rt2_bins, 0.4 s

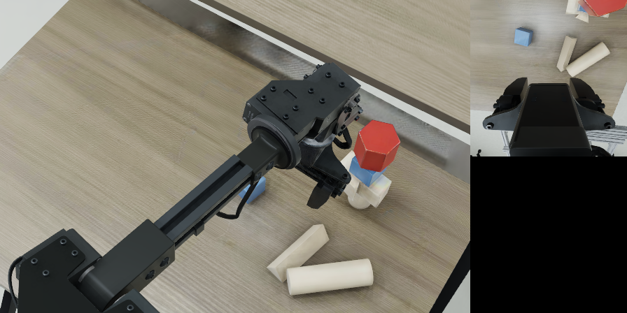R 351 -31 163, -8 11 -99, 3 -99 -11, 56. Camera 31 -188 844, 39 28 -88, 58 -81 0

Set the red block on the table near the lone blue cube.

0 146 118 138 117 103 117 0
